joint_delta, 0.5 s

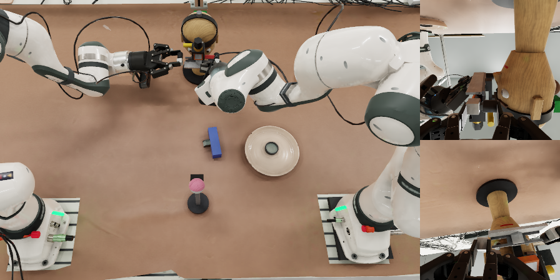R joints 71 18 -22 -122 -90 148 -43, 494 -63 196, 80 6 -59, 4 99 17, 19. L joints 15 53 -37 -108 -89 108 -22, 526 76 189, -4 -98 18, 100 -4 2, 49. Camera -202 -9 1072, 42 -2 -91, -3 -100 1

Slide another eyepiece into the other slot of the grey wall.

R494492504494495503508481 L500500500500500500500460
